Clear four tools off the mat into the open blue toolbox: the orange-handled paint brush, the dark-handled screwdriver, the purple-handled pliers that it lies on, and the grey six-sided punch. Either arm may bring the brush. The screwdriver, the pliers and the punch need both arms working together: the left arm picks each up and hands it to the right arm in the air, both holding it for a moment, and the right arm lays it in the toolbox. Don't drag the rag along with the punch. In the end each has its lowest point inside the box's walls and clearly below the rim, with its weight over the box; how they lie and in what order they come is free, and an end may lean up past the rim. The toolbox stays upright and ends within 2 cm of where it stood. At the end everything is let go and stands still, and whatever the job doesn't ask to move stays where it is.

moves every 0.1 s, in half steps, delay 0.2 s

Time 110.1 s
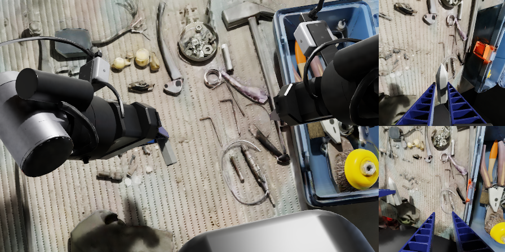C579 R532721301459591509589538524032e619647275 L488732294553584513580446525022e408684240

R467494490496496522500 L565472524508506477490
R481496495498498512500 L538484517504504487490
R473494491497496518500 L534486514504504489490
R456488486495494530500e508528489 L544480518507504485490
R446492484492494533500e505544493 L532484512504504489490
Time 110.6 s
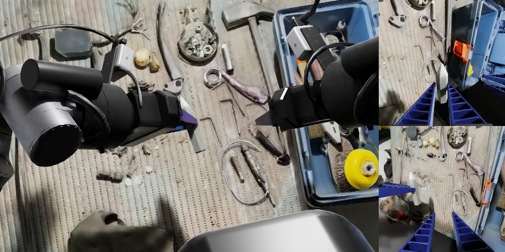C579 R525719299446584505582551527032e621649273 L500727299565574515572433519022e412688243

R438496483492494533500 L508496503
R441518489495496519500
R446540496497500508500
R460532497
R472524497
